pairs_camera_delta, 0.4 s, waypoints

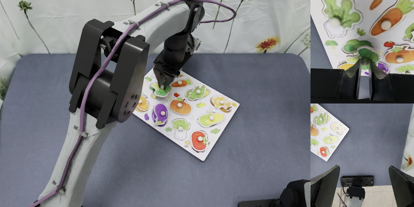R 341 -120 398, -5 5 100, 100 -1 5, 87. L 27 -59 657, -2 48 88, 82 51 -25, 13. Camera 584, 4 -50 -86

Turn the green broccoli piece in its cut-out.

L: position x=-7 y=-1 z=-4 rotation rx=+0.4 ry=-24.8 rz=-41.8 grip=-13
